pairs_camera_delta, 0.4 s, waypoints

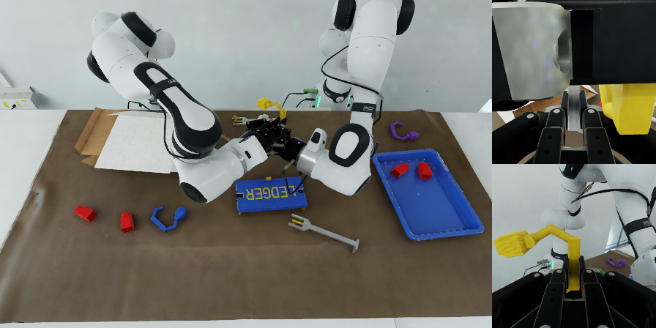R 100 -121 831, 64 -56 53, 77 46 -45, 14. L 36 -98 902, -77 -45 45, 63 -54 56, 14. Camera 876, 2 -58 -82

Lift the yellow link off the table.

R: position x=-23 y=-9 z=+20 rotation rx=-1.2 ry=-1.3 rz=+0.1 grip=-14 | L: position x=+0 y=+0 z=+0 rotation rx=-0.1 ry=+0.4 rz=-0.5 grip=-14
